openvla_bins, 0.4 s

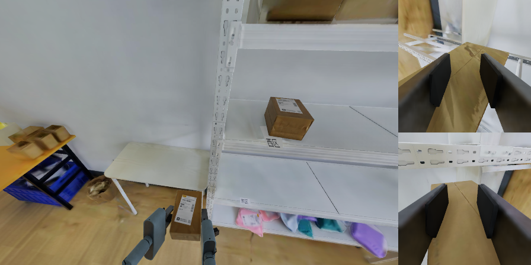R 23 410 673, -8 -30 95, -3 95 30, 37. L -139 399 678, 31 -6 95, 5 -100 -8, 38. Base. Camera 883, 1 -80 -61

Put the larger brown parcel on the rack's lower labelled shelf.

128 128 128 128 128 128 104 128 128 128 128 128 128 104 117 118 123
